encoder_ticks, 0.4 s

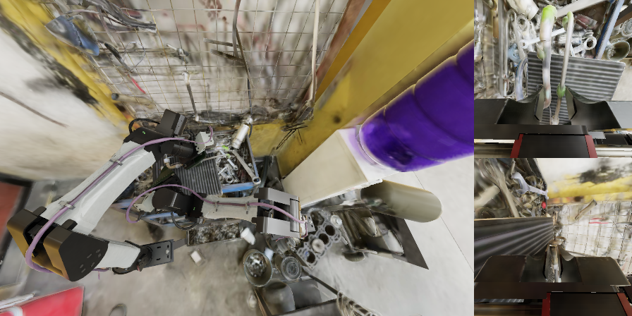R joints 72 121 80 21 31 -68, 286 192 158, 75 60 -29, 34 3 94, 16. L joints -31 101 87 -51 24 42, 320 65 161, 13 -55 -82, -98 -21 -2, 44. Camera 50 -6 731, 40 -15 -90, -17 -98 8
2868,3426,2959,2288,2406,1273,16,1698,3193,3036,1471,2320,2529,44

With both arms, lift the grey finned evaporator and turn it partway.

2867,3442,2952,2307,2385,1280,45,1696,3193,3038,1453,2318,2531,70
